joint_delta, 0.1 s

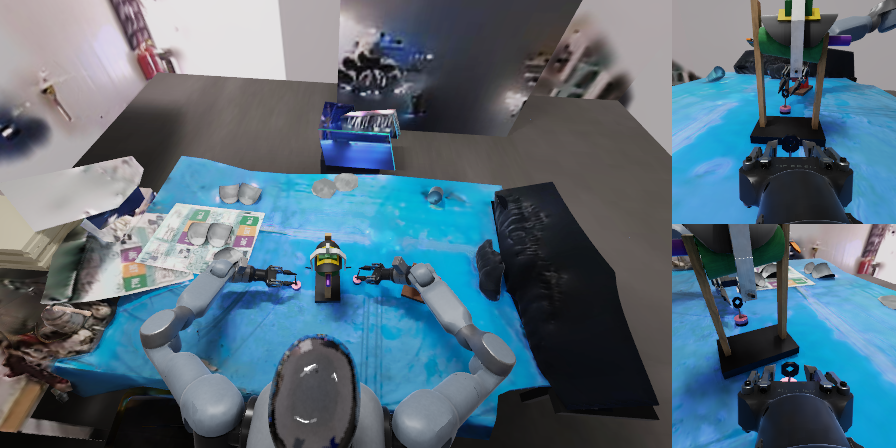R joints -5 42 -40 72 45 -9 -44, 599 -116 76, 30 76 -58, 93 -36 0, 45. L joints 4 -42 49 -55 -60 -19 67, 552 159 74, 14 -93 -34, -99 -15 0, 41. Camera -56 -20 1242, 62 1 -79, 6 -100 3

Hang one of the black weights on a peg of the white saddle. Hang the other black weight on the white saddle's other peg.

R499501499497499503500474 L502500500498501500498478
